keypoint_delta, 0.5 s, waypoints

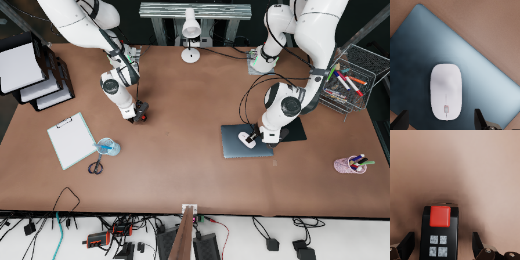R -366 914 407, 2 100 2, -46 3 -89, 75. L 323 804 241, 0 100 0, -74 0 -67, 81. Camera 931, 0 95 32, 100 0 0

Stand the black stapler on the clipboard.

R504500502494504489497498498 L500500500497500497503500503
